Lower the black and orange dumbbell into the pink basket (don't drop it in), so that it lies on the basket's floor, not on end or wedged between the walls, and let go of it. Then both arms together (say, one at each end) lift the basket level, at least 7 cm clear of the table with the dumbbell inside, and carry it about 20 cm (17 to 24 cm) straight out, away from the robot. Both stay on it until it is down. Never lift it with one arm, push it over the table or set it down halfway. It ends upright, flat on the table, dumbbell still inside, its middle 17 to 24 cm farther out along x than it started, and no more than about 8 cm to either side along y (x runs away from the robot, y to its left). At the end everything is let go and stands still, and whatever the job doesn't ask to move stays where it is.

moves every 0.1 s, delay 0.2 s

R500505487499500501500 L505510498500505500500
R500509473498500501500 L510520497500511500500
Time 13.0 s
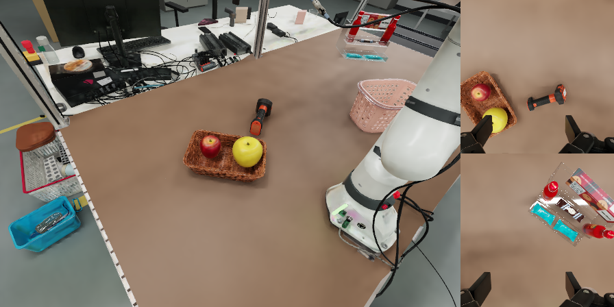C548 R738540613503600499580498560088e805499521 L518552450499600502562499578089e594500358

R500513461497500502500 L514528495500516500500
R499514452497500504500 L518532494500518501500
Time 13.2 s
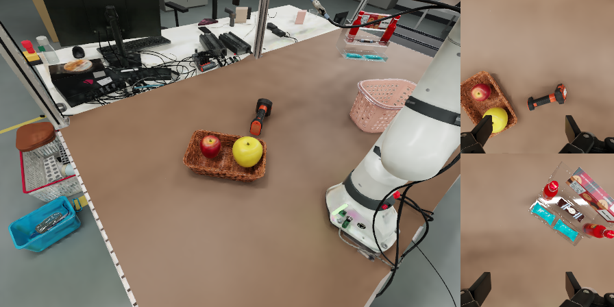C548 R738542611504600497580499561088e806498519 L519555449500600501566499575089e594500357

R500514449497501505500 L521531493501519501500
R501515448497501505500 L523530491501520501500
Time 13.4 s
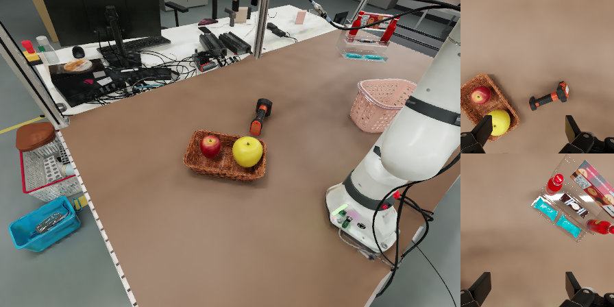C548 R737543607503600496579500561088e808498517 L520559449501600500571499571089e595500357

R502516448498501505500 L524530490502520501500
R502517448498502505500 L524530490502520501500
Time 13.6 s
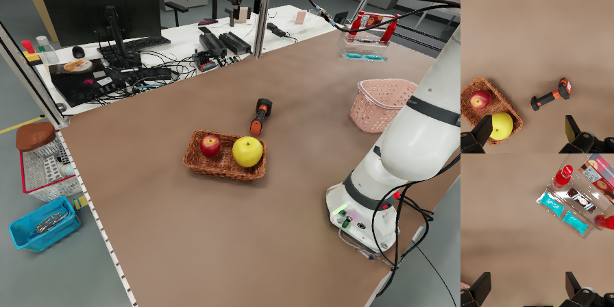C548 R737545600502600494579502561088e811497513 L522564449501600500577500564089e597499356

R502517448498502505500 L524530490502520501500
R502517449497502505500 L524531491502520501500
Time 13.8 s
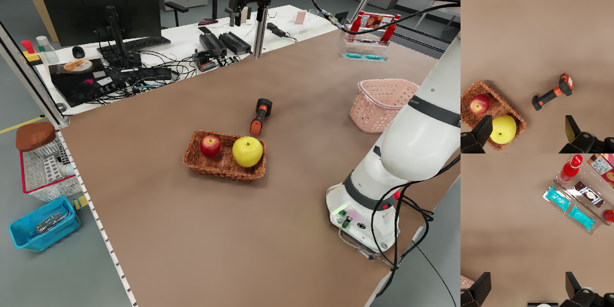C548 R737547593501600493579504561088e814496509 L525569448501600499583500556089e599498354

R502517450497502505500 L523531491502520501500
R502517450497502505500 L523531492502520500500
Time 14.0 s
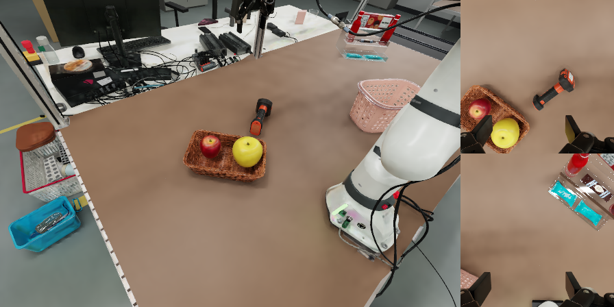C548 R737549586499600491579506561088e818495504 L527574447500600499588500548089e600497353

R501517451498501505500 L522531492502520500500
R501517450498501505500 L522531492502520500500
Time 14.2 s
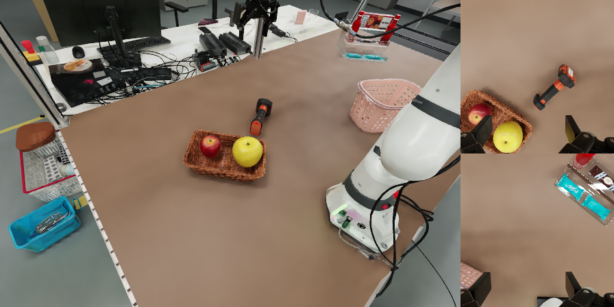C548 R737552578498599488579509561088e822495500 L530581446501600499593500536089e602497351

R501517450498502505500 L521531493502520501500
R501517451498502505500 L521531493502520501500
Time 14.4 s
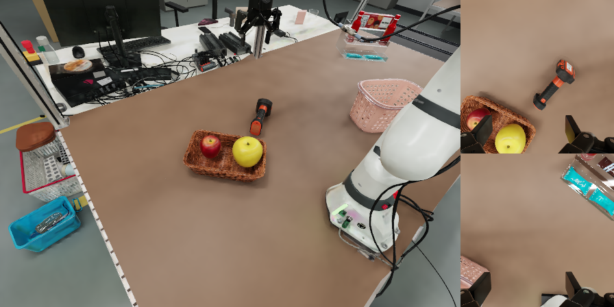C548 R737555571497599487578511561088e825496496 L532586445501600499596499527089e603497351

R501517451497502505500 L520531493502521501500
R501516452497502505500 L519530493502521501500
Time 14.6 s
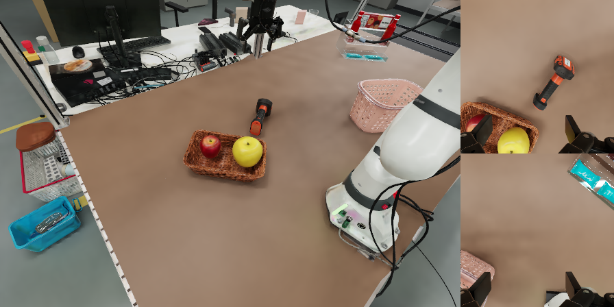C548 R737557564495599485578513561088e829496493 L535591444501600499598500518089e604497350

R501516452497502504500 L518530493501521501500
R501516453498502504500 L518530494501521501500
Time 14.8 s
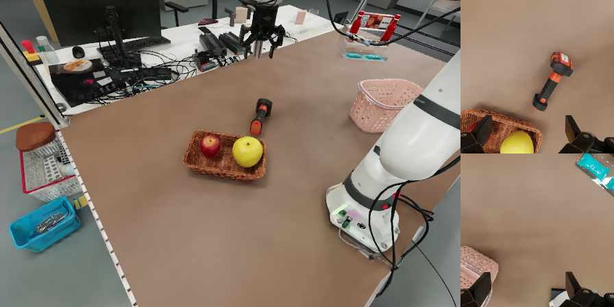C548 R737559559494598483578515561088e831497491 L536595443501600499600500510089e604496350

R501516453498502505500 L517531494502518501500
R500516453498502505500 L516531494502514501500
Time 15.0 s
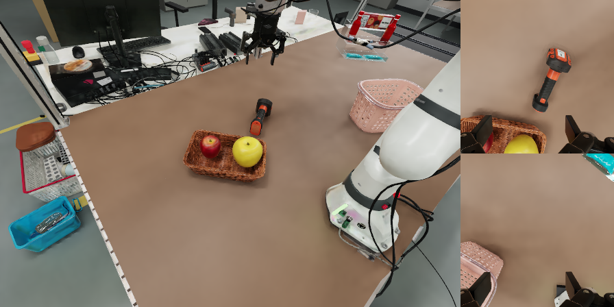C548 R737562550493598481577517561088e835498487 L539602443501600498600499498089e605496350

R501516453498502505500 L515532494502512501500
R501516453498503505500 L514532495501511501500
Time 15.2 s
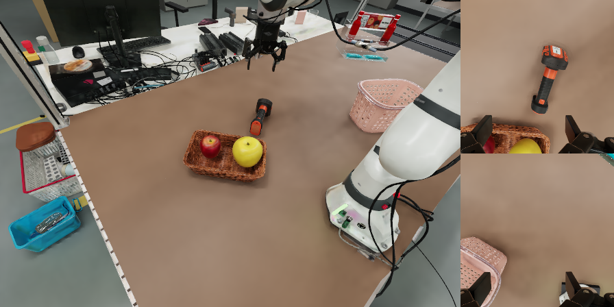C548 R737564544492597479577519561088e838499485 L541607442501600499600499491089e605496350

R501516453498503505500 L513533496501510501500
R501516453497502505500 L512535498501510500500
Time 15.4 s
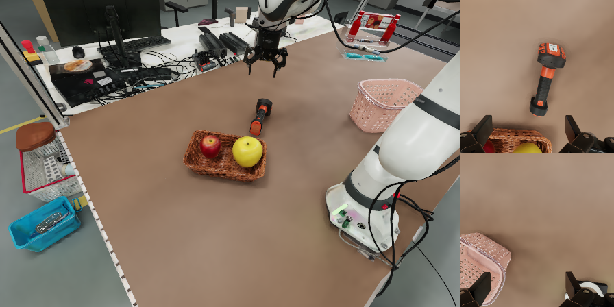C548 R737567537491597478577521560088e841501482 L543612441500600499599499487089e605496351

R501516454497502505500 L510536499501510500500
R500516455498502505500 L509536499501510501500
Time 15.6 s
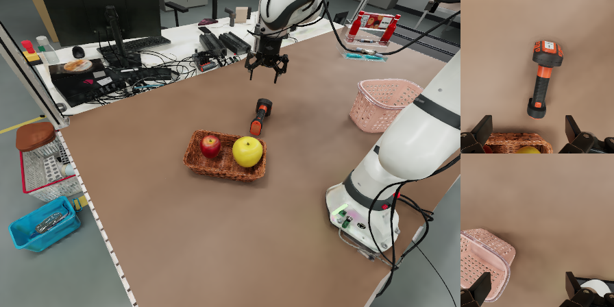C548 R737568532490597476577523560088e844502480 L544615440501600499599499484089e604497351

R500511468499503504500 L506526500501508501500
R500510471499503503500 L506523500501507501500
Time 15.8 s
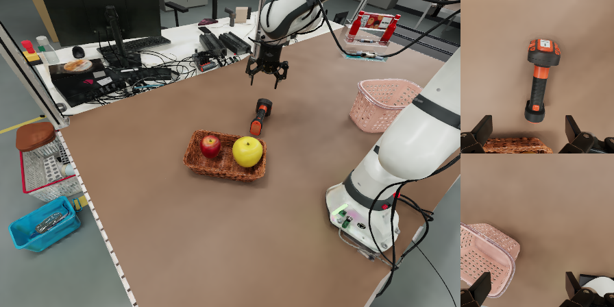C548 R736571525488596474576525560088e847504478 L545621440501600499598499480089e603497352

R500508474499503503500 L504520501501507501500
R499508475498502503500 L504519501500507502500
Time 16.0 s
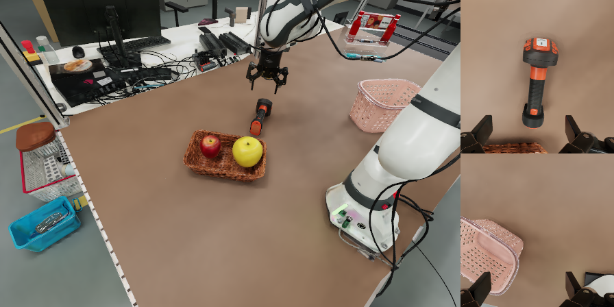C548 R737573520488596474576526559088e850505477 L546625439501600500597499477089e602497354

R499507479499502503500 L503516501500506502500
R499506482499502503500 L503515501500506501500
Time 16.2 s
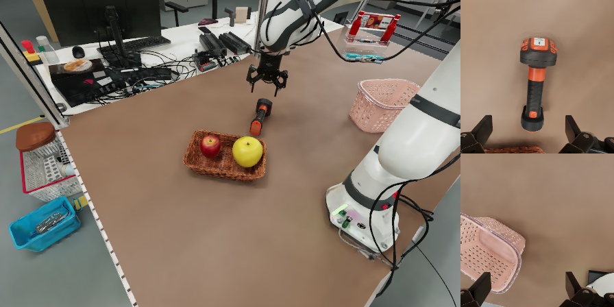C548 R737574517487595473576527559088e851506476 L547628439501600500597499475089e601498354

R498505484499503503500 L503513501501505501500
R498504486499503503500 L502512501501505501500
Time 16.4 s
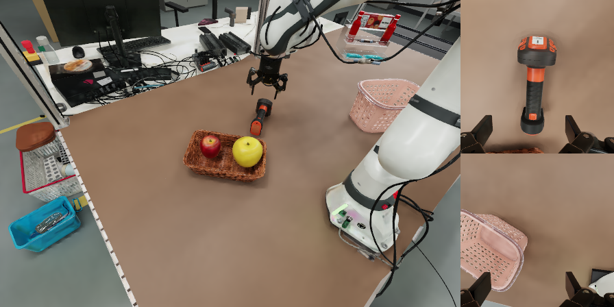C548 R737575514487595472576528559088e853507475 L547630439501600499596499473089e600498355

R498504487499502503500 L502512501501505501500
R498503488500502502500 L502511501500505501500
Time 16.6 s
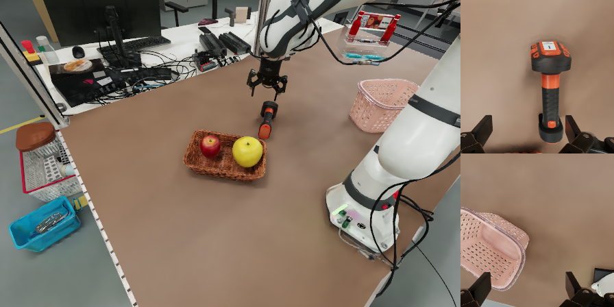C548 R737575512486595472576529559088e853508475 L547632439501600500596499472089e599498356

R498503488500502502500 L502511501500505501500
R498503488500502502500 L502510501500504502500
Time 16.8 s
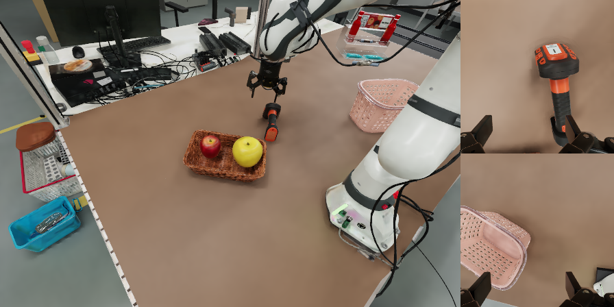C548 R737576511486595471575529559088e854508475 L548633439501600500596499471089e599499357

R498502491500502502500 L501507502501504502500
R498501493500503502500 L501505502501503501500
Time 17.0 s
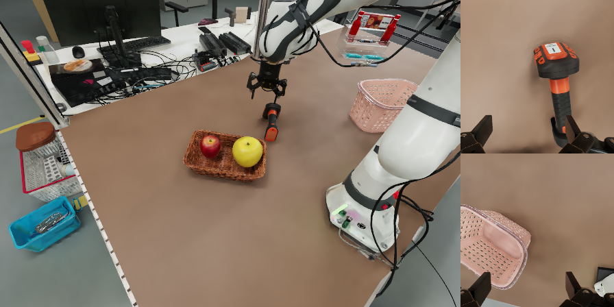C548 R737576510486595471575529559088e855508474 L548635439501600499595499469089e598499357

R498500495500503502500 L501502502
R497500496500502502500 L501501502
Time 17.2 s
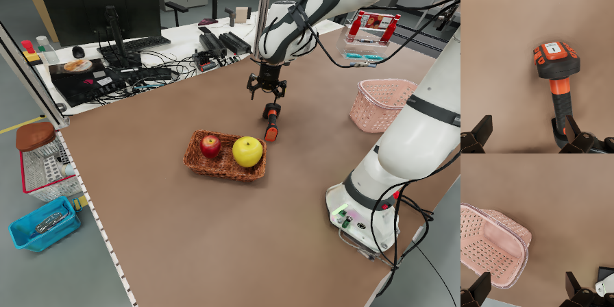C548 R737577509486595471575529559088e855509474 L548635439501600500595499469089e598499357

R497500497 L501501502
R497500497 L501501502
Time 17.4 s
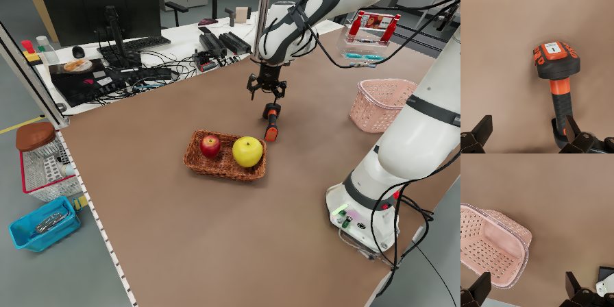C548 R737577509485595471575530559088e855509474 L548636439501600500595499469089e598499358

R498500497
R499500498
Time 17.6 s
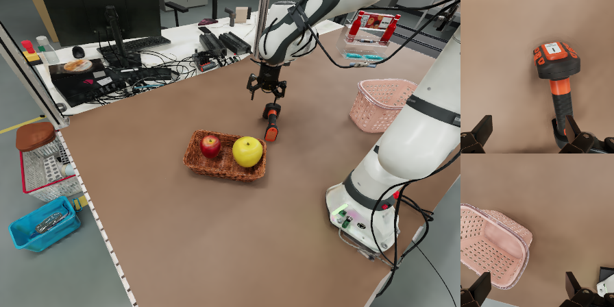C548 R737577509484595471576530558088e856509474 L548636439501600500595499468089e598499358

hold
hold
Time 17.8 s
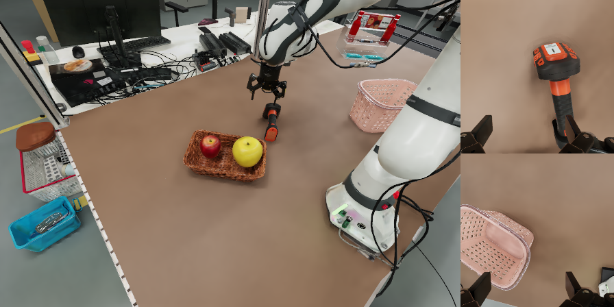C548 R736577508484594472576530558088e856509474 L548636439501600500594500467089e598499358

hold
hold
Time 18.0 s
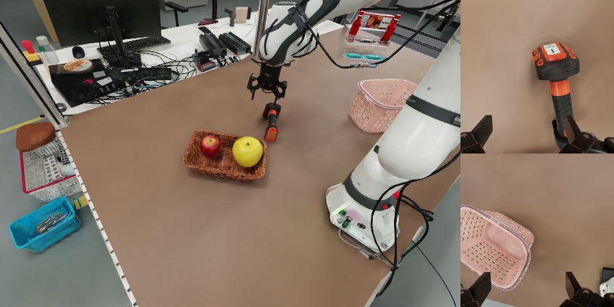C548 R736577508483594472576531558088e856510473 L548636439500600500594500467089e598499358

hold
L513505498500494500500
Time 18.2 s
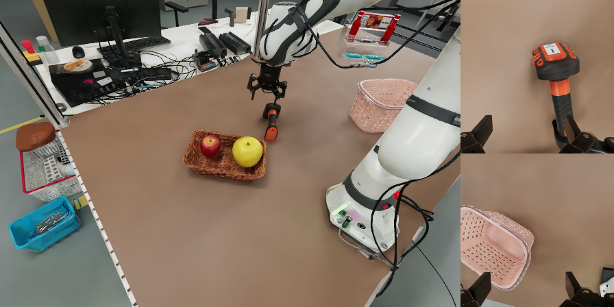C548 R736577508483594472576531558088e856510473 L548636439500600500594500467089e598499358

L527510497500488500500
L536519496499483500491
L540524495500481501491
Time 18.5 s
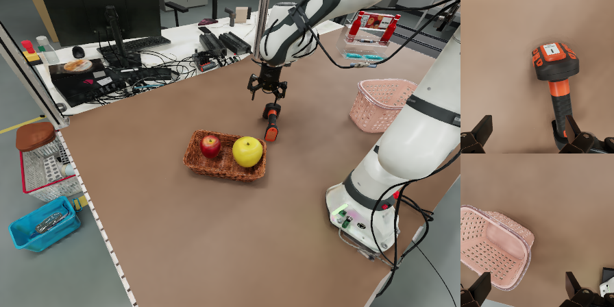C548 R736577508483594472576531558088e856510473 L552638439501600500596499472088e599499358

L529529495500486501484
L517531496500491501491
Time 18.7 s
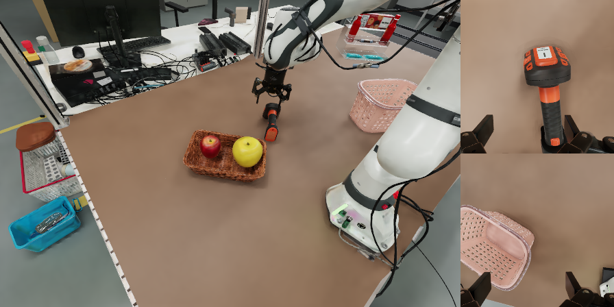C548 R736577508483594472576531558088e856510473 L557641439500600500598500478079e599499358

L507530497500494500493
L501527500500496500491
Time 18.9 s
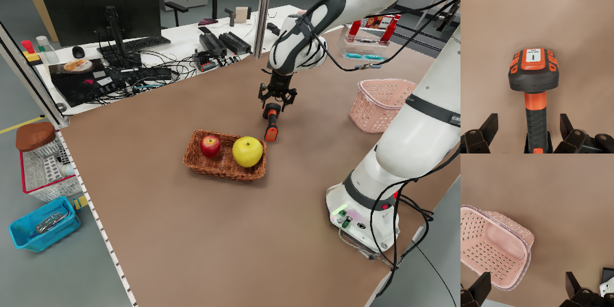C548 R736577508483594472576531558088e856510473 L561645438500600500598500482070e599500360

L499522501500496500491
L497518501500497500493
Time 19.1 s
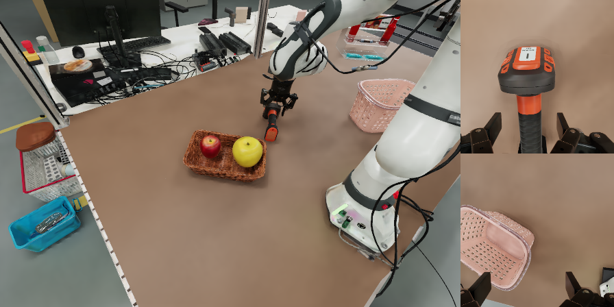C548 R736577508483594472576531558088e856510473 L562649438500600500599500483069e597501362

L496514501500497500500
L496512501500497500500
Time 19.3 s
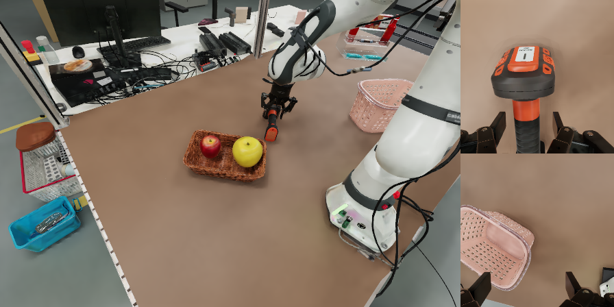C548 R736577508483594472576531558088e856510473 L562653438500600500599500483061e595502364

L496510501499497500500
L496510502499497500500
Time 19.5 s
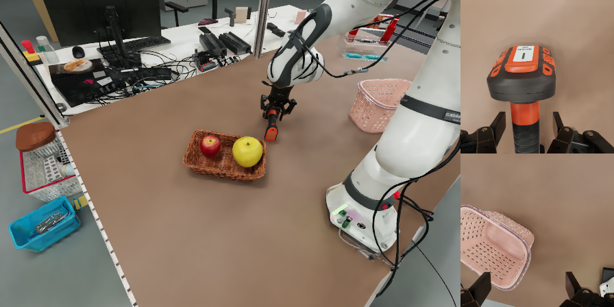C548 R736577508483594472576531557088e856510473 L562654437500600500599500483061e594503365

L496509503
L495506504
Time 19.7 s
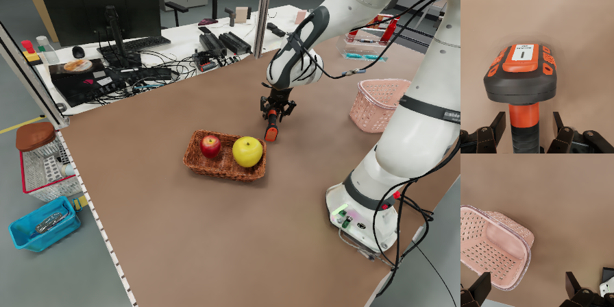C548 R736577508483594472576531557088e856510473 L562656437501600500599499483061e593503366

L495503504
L495501504500497501460
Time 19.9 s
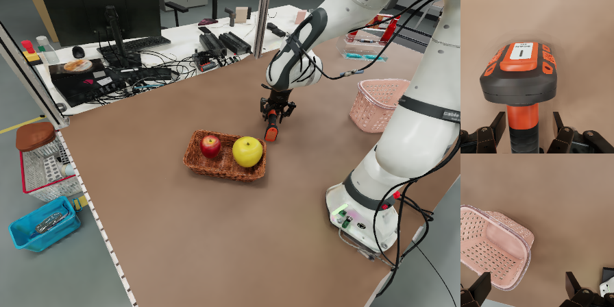C548 R736577508483594472576531557088e856510473 L562657437501600500599499483061e592504367

L495501504500497501460
L495501504500497501460
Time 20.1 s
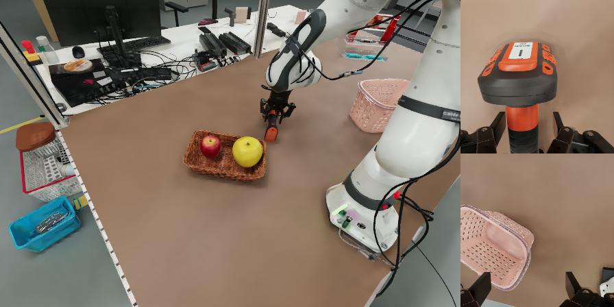C548 R736577508483594472576531557088e856510473 L562657437501600500599499484054e592504367

L495501504500497501460
L496501504500498500460
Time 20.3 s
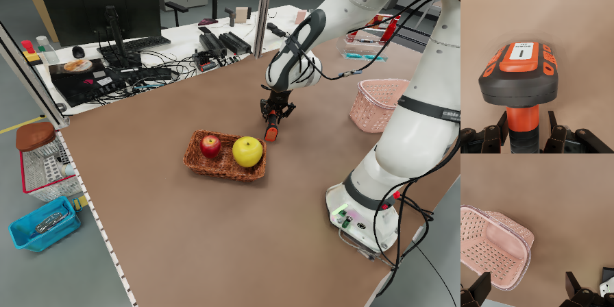C548 R736577508483594472576531557088e856510473 L562657437500600500599500484040e592504367

L498502503500499500466
L498502503500499500466
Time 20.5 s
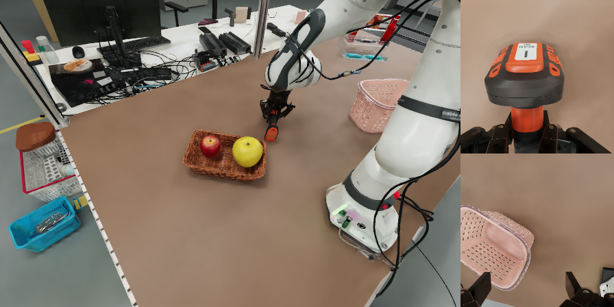C548 R736577508483594472576531557088e856510473 L561657437500600500599500485034e592504367

L498502503500499500466
L498502503
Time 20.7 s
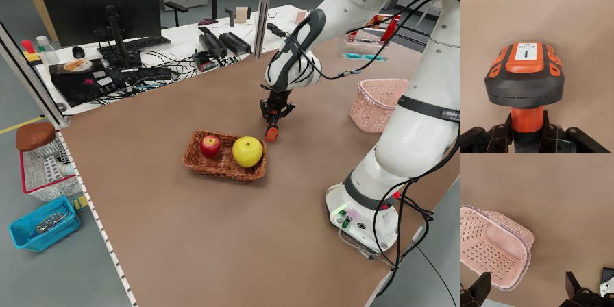C548 R736577508483594472576531558088e856510473 L561657437500600500599500485034e592504367

L498501503
L498501503
L498501503
L499484503
L500467503
L512447505500503500490
L526430504500507500490
L543429504500512500490
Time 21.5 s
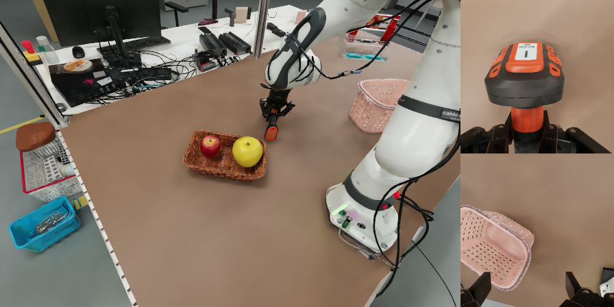C548 R736577508483594472576531557088e856509473 L562652439500600500599500485034e595502364

L553435502500515500490
L555448498499515500490
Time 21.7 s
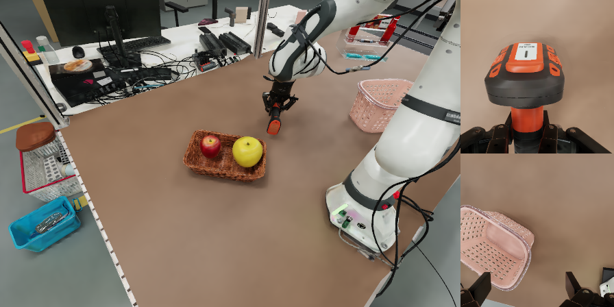C548 R736577508483594472576531557088e856509473 L566645441500600500598500481034e600500361

L551459494499515500490
L546466492499514499490
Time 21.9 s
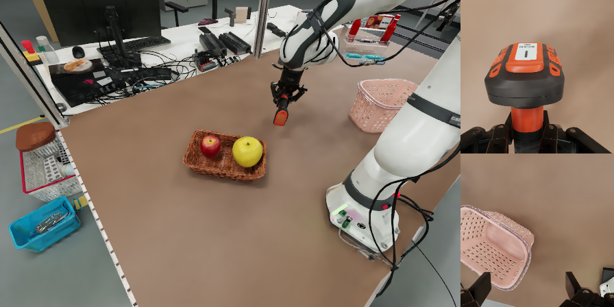C548 R736577508483594472576531557088e856509473 L574637444499600500596501474034e606498356

L542468493500513499490
L541469494500513499490
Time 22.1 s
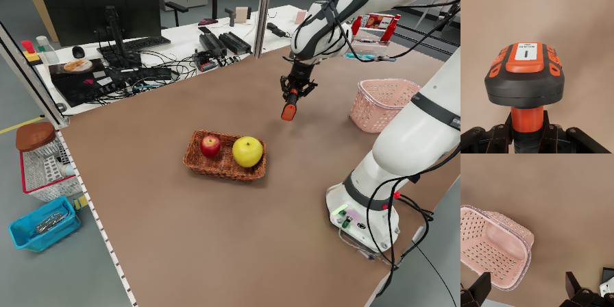C548 R736577508483594472576531557088e856509473 L583632445499600500594501465034e611496352

L542468495500513500490
L543468495500513500490
